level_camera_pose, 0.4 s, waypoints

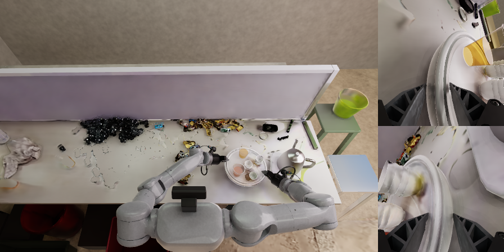R 428 1275 539, -42 63 66, 67 70 -25, 32. L 206 1276 622, 74 63 23, 67 -71 -24, 31. Camera 1333, -2 82 57, 100 2 0
R607819385458563566567570475032 L552819405574563523567429476031

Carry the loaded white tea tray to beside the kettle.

R606821384457562566567571476000 L553821404575563522567429476000
